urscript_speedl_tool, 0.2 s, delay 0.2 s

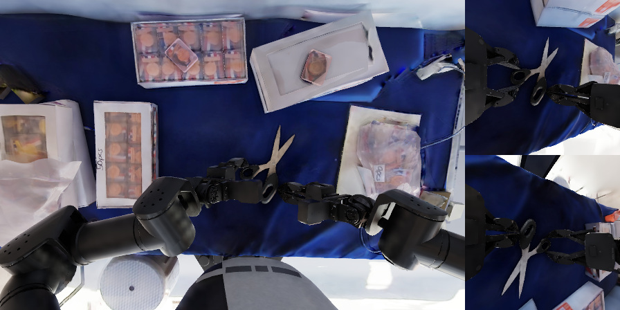R 144 766 -165, -56 83 2, 3 0 100, 0. L 40 767 -119, 50 87 1, 1 1 -100, 46. Camera 783, 0 100 -8, 100 0 0

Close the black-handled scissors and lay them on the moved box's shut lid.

speedl(in_tool([0.082, -0.004, 0.059, -0.12, 0.17, 0.14]), a=5) # right
rq_move(255) # right
speedl(in_tool([-0.051, 0.010, -0.026, 0.15, 0.00, -0.31]), a=5) # left
rq_move(186) # left
